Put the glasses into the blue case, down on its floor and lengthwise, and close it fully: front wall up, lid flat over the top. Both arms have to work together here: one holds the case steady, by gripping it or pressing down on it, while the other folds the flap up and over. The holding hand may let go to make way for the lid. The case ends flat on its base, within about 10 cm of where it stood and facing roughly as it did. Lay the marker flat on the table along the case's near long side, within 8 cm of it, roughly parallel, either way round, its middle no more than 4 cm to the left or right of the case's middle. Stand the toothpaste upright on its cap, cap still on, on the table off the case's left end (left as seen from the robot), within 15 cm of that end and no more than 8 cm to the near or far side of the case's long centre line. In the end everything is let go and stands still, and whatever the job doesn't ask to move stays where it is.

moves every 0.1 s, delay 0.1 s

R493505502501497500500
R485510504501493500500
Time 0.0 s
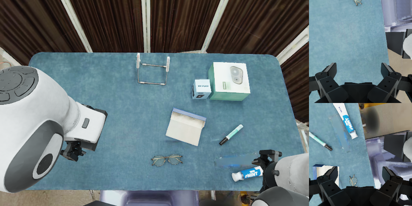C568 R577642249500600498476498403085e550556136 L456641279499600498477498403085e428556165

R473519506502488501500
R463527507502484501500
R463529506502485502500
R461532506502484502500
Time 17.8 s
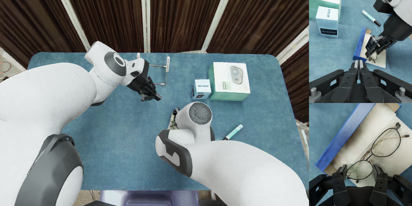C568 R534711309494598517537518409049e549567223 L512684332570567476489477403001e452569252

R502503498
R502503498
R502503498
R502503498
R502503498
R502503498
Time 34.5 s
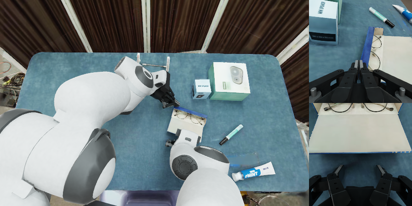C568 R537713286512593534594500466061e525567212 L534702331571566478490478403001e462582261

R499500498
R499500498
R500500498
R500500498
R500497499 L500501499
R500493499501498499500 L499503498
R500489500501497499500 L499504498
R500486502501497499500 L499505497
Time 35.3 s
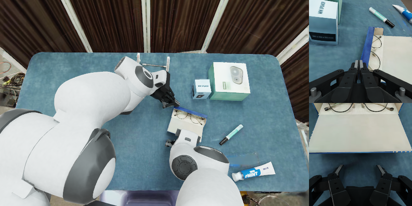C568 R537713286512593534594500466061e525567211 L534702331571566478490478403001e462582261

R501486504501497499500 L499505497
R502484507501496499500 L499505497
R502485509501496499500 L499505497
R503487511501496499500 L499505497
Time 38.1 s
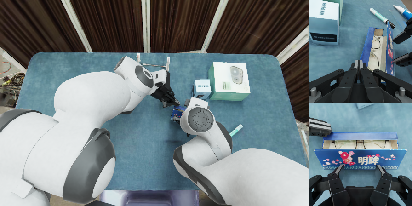C568 R544701308508597523594500466061e555562216 L534702332572566478490479403001e462582261

R507505520495496501500 L477478498
R506507519495496501500 L465469498
R506509517495497501500 L455461497
R505509516496497501500 L451454493
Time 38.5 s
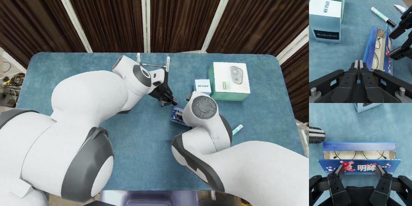C568 R545701311506598518594500466061e557563217 L532702333572566479491479403001e461582261

R504509515496497501500 L454452489
R504509513497496501500 L461454486
R504508512497496500500 L468460484
R504507510497497500500 L474465483
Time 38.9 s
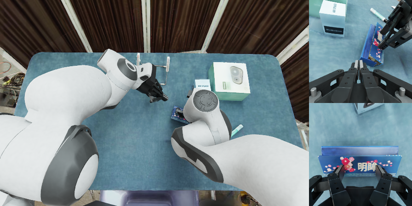C568 R546703314505599514594500466061e559565220 L519694336572566480493478403001e455576258

R503505509498497500500 L482472483500503500499
R503506508498497500500 L483474484500503500499
R503507508498496500500 L484475485500503500499
R503507508498496501500 L483475486500503500499
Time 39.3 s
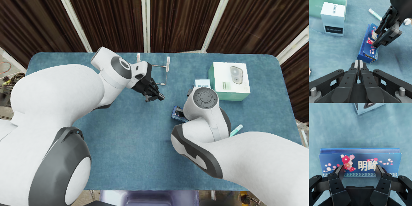C568 R546704315505599513594500466061e559566222 L515691335572567480493478403001e453574257

R503508507498496501500 L482474487500503500499
R504508507497497501500 L482473487
R504508507497497500500 L483473486
R504508507498497500500 L484474486
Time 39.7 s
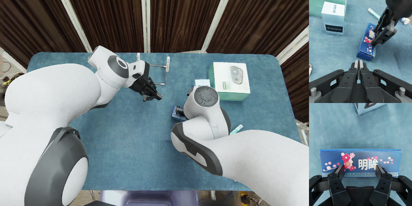C568 R546704315504599512594500466061e560567223 L512690335572567480493478403001e452573256

R504508507498497500500 L487475486
R503508506498497500500 L489477486
R503508505498496500500 L491478486
R503508504499496500500 L491479486
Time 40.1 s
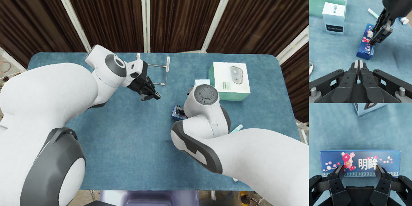C568 R546704316504599511594500466061e560567223 L511689335572567480493478403001e452572255

R503508504499496500500 L491479486
R503508504499497500500 L492480489
R503508504499497500500 L494482493
R503508504499497500500 L497487497
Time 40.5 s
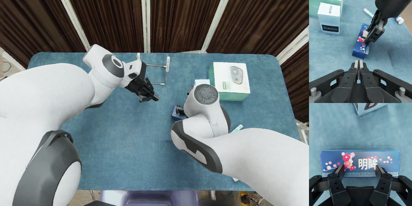C568 R546704316504599511594500466061e560567223 L509687332571567477491477403001e451570254

R503508504499497500500 L500492499
R503508504499497500500 L501495501
R503508503499497500500 L501497502
R502507501 L501497502
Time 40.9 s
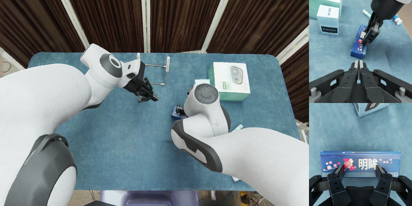C568 R547705317504599511594500467061e560567224 L508684331571567478491478403001e450568252

R502507500 L501497502
R502507500 L501497502
R502507500 L501497502
R502507500 L501497502
R502507500 L501497502
R502507500 L501498502
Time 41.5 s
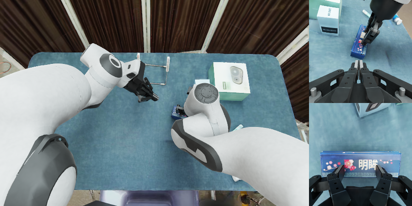C568 R547705317504599511595500468061e560568224 L508684331571567478490478403001e450568252

R502507500 L501499501
R502507500
R502507500
R502507500
R502507500
R502507500
R502507500
R502507500
R502507500
R502507500
R501498499 L493497497500500502499
R501489497 L484494492501500504499
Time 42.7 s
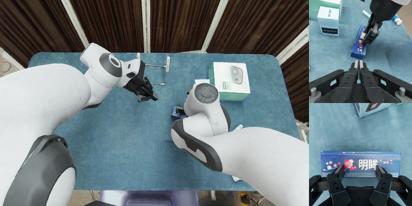C568 R547705317504599511595500468061e560568224 L508683331571567478490479403001e450568251

R503476494499500500500 L472490486502499507499
R506463491499501500500 L462485480502498509499
R507454490500502500500 L460483477502497510499
R520454487500506500500 L458482474502496511499
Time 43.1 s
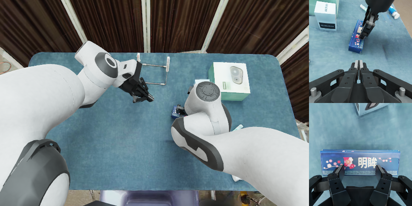C568 R547703316503600509595500468061e561567223 L501682329567571477488480403001e448565248

R532460483500510500500 L459482473503495511499
R542469478499512500500 L458484473503495512499
R547477474499514500500 L458484472503495512499
R548482473499514500500 L458484473503495512499
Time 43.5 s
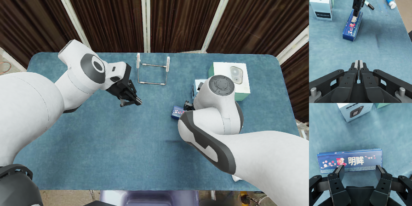C568 R553695315502600507592501460061e562563218 L491677323560577479490481402001e445559239

R548484474499515500500 L458484473504495512499
R547483474499515500500 L458484474504495512499
R546482475499515500500 L458484473504495512499
R546482476500515499500 L459484474504494511499
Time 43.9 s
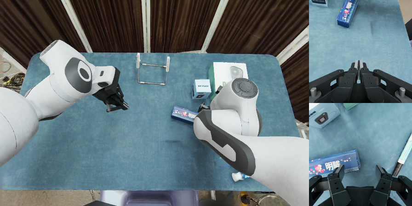C568 R567695310501600504585501447061e566561215 L478673316551584482493483402001e441553228

R546481476500516499500 L458484474505494511499
R545482475499516500500 L458484474505495511499
R544482475499517500500 L458483474505495511499
R540488477499516500500 L458483475505495511499
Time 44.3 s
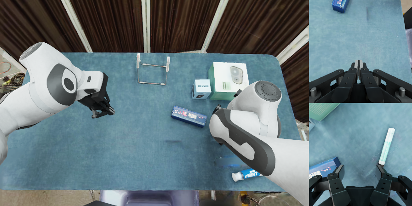C568 R583694305500600501575501434061e569560212 L463668308539591485496485401001e437549215

R536493479500515499500 L459483475505495510499
R533499480500514499500 L459483475505495510499
R521503484500511499500 L459484475505495510499
R511508490501508499500 L459484474505495510499
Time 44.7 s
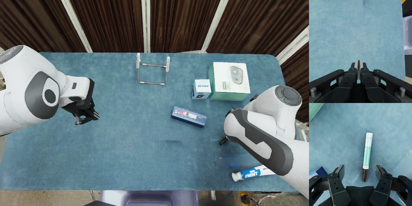C568 R595695300499600499566500425061e572560211 L450663302529595488498488401001e433548203

R503511495501505499500 L460483474505495510499
R500508498502504499500 L461483473505495510499
R500503499502504498500 L461483472505495510499
R500497500502504498500 L462483472504495510499
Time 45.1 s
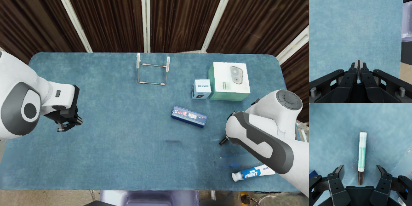C568 R596699298499600498564499424061e573561213 L437659296518598493501492400001e432548191

R501493500503503498500 L464483473504496509499
R501491501503503498500 L469485476504496508499
R501491501503503498500 L475487479504496507499
R501491500502503498500 L480490482503496506499
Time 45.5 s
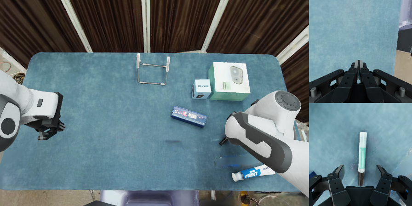C568 R596700298499600498564499423061e574562213 L425654290509600496502496400001e432550180

R501491500502503498500 L485493485503497505499
R501491500502503498500 L488494487502497504499
R501491500502503498500 L491496489502497503499
R501491500502503498500 L492496491502497503499
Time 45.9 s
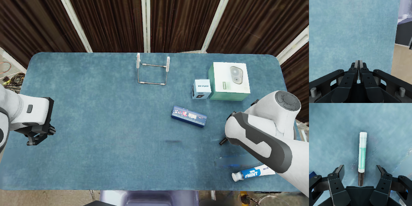C568 R596700298499600498564499423061e574562213 L420652286504600498503497400001e433552175

R501491500502502498500 L493496491502497503499
R500492499 L493496491502497503499
R500493497 L493496491502497503499
R500494496 L495496492502497502499
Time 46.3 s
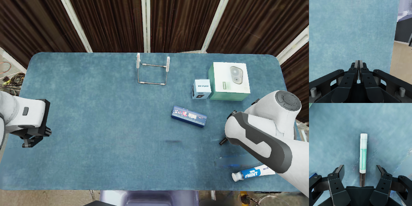C568 R596699299499600499562500422061e573562213 L417651285502600498503498400001e433552173

R501495496 L498497493502497502499
R501495496 L500498494502497501499
R501495496 L501499495501497501499
R500495496 L501499496501497501499
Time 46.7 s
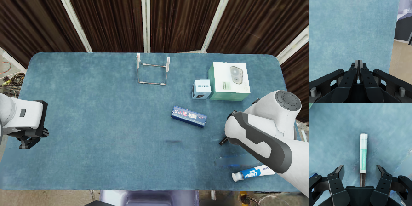C568 R596699299499600499562500422061e573561213 L416651284501600499504499400001e434553171

R500495496 L501499496501497501499
R500495495 L501499496501497501499
R500496495 L501499496501497501499
R500496495 L501499496501497501499
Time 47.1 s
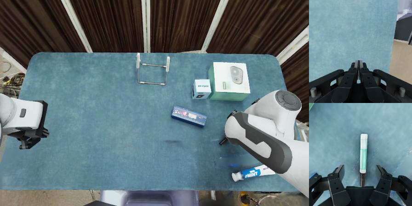C568 R596699300499600500562500422061e573561213 L416651284501600499504499400001e434553171

R500497495 L501499496501497501499
R500497496 L501499497
R500497496 L500499497
R500497496
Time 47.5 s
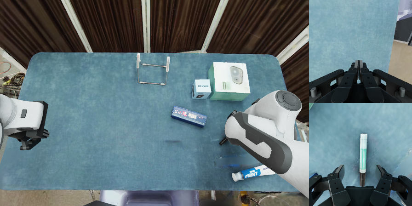C568 R596699299499600500562500422061e573561213 L416651283500600499506499400001e434553170

R500497496
R500497496
R500497496
R500497497
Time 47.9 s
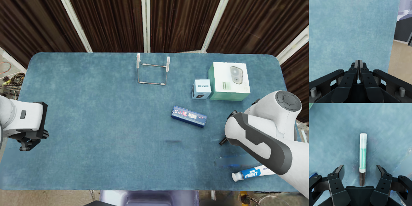C568 R596699299500600500562500422061e573561213 L416650283500600499506499400001e435553170

R501498498
hold
hold
hold
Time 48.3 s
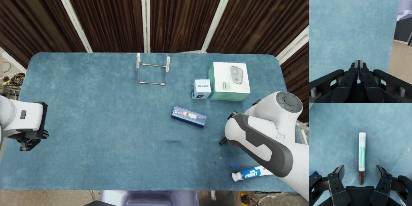C568 R596698298500600500562500422061e572560211 L416650283500600499506499400001e435553170

hold
hold
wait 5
R501509500500500500485
R502517498500500500485
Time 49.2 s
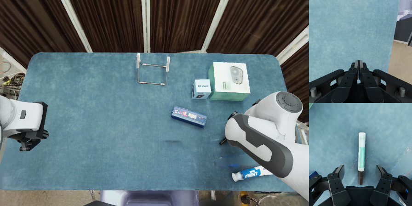C568 R596698298500600500562500422059e572560212 L416650283500600499506499400001e435553169

R502524498500500500488
R502529499
R501524500
R501522502
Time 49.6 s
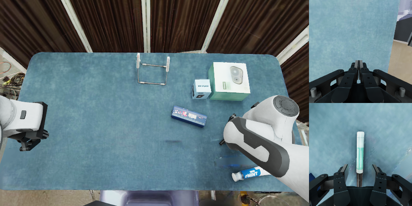C568 R597702297501600500563500422046e573561213 L416650283500600499506499400001e435553169

R501518503
R501516504
R501512504
R501512504
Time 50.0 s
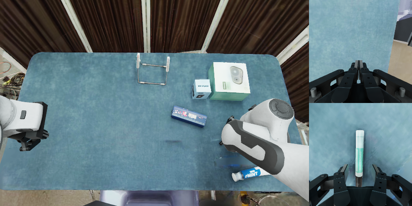C568 R596707296500600500563500422046e574563216 L416650283500600499506499400001e435553169

R501513505
R502514505
R502515505
R502513505
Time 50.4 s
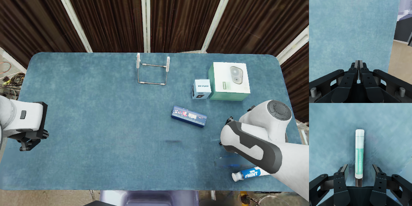C568 R596709296500600500563500422046e575564217 L416650283500600499506499400001e435553169

R502510505
R501507506
R501505506
R501504507
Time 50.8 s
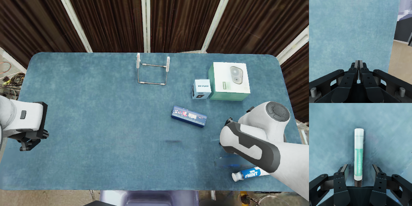C568 R596711296500600500563500422046e575565218 L416650283500600500506500400001e435553169

R501504506
R502504506
R502504506
R502504506
R502504506
R502504506
R502504506
R501504506
R501503504
R500502502
hold
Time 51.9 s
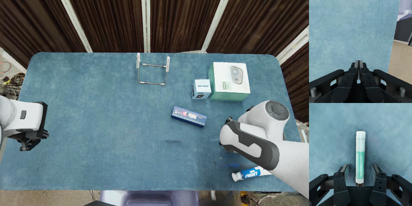C568 R597712297500600500562500422046e575566219 L416650283500600500506500400001e435553169

hold
hold
hold
R500499500500500500460
R500499500500500500460
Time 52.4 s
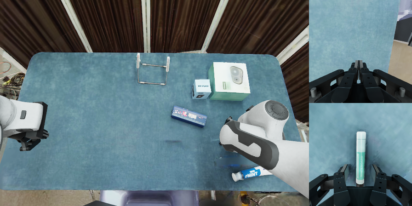C568 R597712297500600500562500422044e576567220 L416650283500600500506500400001e435553169

R500499500500500500460
R500499500500500500474
R500500499500500500485
R500500499500500500485
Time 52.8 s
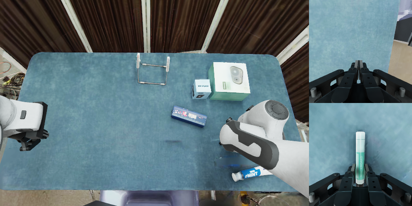C568 R597712298500600500562500422016e575566219 L416650283500600500506500400001e435553169

R500500499500500500485
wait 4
R499490499
R499479499
R492461499500503500490
R485445499499507500490
R470449498499514500490
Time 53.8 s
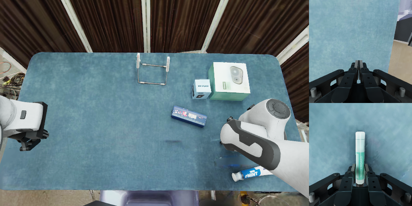C568 R597708298501600500561500421016e574565218 L416650283500600500506500400001e435553169

R457460498500519501490
R463477495500515501490
R459490491500517502490
R458497489499520502490
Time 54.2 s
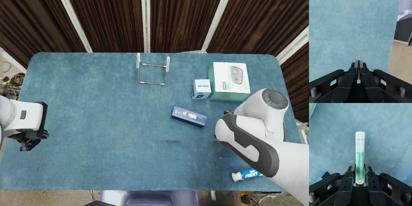C568 R587697301502600501548500412016e569560212 L416650283500600500506500400001e435553169

R468498489499516502490
R464496491500517502490
R461494492500520502490
R469493492500516502490
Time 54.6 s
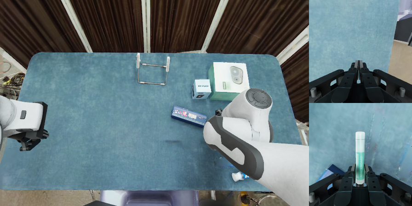C568 R577698301502600500531499405016e566560213 L416650283500600500506500400001e435553169

R464493492501517502490
R461493492501520502490
R469492491501516502490
R464492492501518502490
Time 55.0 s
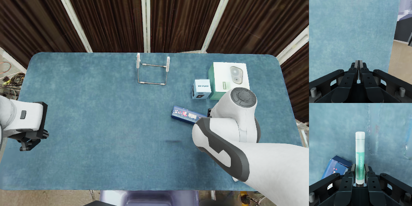C568 R566699301502600500513499401016e562560213 L416650283500600500506500400001e435553169

R461492493501520502490
R470493492501516502490
R465493493500518502490
R462493494500521502490
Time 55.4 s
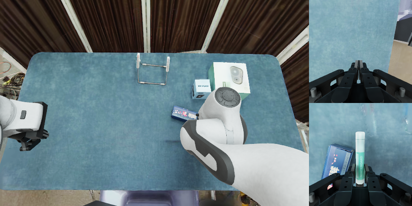C568 R557699302502600500497500400016e559560213 L416650283500600500506500400001e435553169

R471493494500516502490
R470502495500515502490
R473509496500515502490
R479511497500513502490
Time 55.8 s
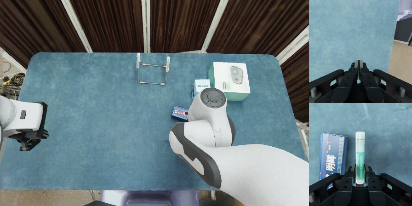C568 R547699301502600500481500402016e556560213 L416650283500600500506500400001e435553169

R486519498500509502490
R492523498500505502490
R497524499500503502490
R498521500500503502490
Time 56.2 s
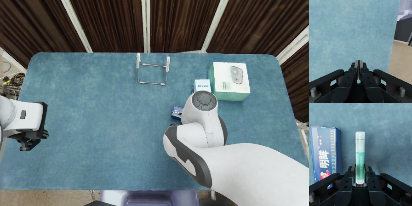C568 R542702300502600500471501404016e554561215 L416650283500600500506500400001e435553169

R498518500
R498514501
R497511501
R497510502
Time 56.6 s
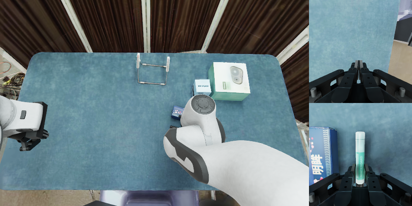C568 R542708300502600500470500405016e554564219 L416650283500600500506500400001e435553169

R497510502
R497511502
R497509502
R497506503
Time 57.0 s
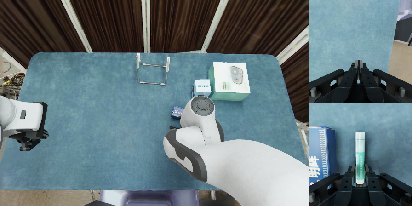C568 R542711300501600500470500405016e553565220 L416650283500600500506500400001e435553169

R497503503
R497501503
R497501503
R497501503
R497501503
R498501503
R498502502
R498502502
R497502502
R497502502
R497502502
R497502502
R497502502
R498502502
R498501502
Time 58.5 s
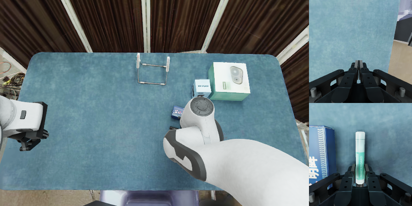C568 R542712300501600500469501405016e553566221 L416650283500600500506500400001e435553169

R498501501
R498501501
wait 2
R499501500500500501521
R499501500500500501521
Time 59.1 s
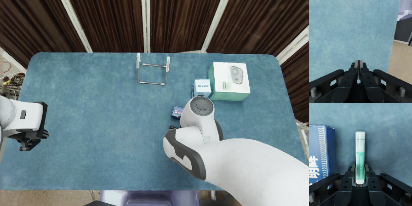C568 R542712300501600500469501405016e553566221 L416650283500600500506500400001e435553169

R499501500500500501521
R499500500500500500509
hold
hold
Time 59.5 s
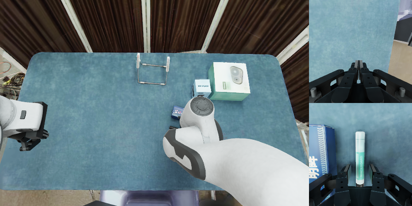C568 R542712300501600500469501405036e553566221 L416650283500600500506500400001e435553169

hold
hold
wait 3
R500490500
R500479502
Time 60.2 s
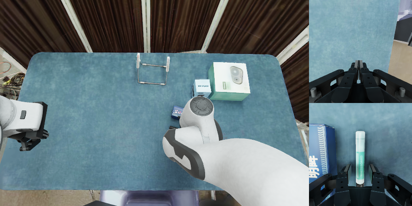C568 R542712301501600500469501405036e553566221 L416650283500600500506500400001e435553169

R502464502
R504449500499499501500
R517450490499496504500
R529457481499493507500
